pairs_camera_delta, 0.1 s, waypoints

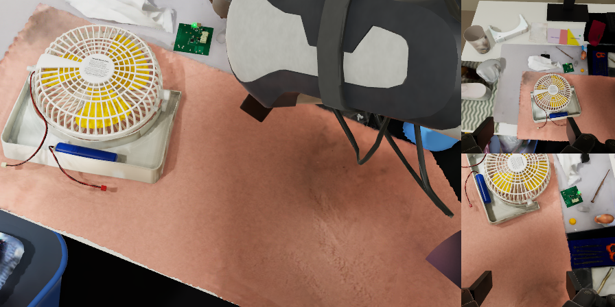R 46 -81 833, -24 30 92, 51 -77 39, 88. L -252 -177 610, 12 0 99, 95 29 -11, 88. Camera 860, 4 -48 -88

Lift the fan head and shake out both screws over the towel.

R: position x=-51 y=-22 z=+43 rotation rx=-2.0 ry=-4.6 rz=-9.3
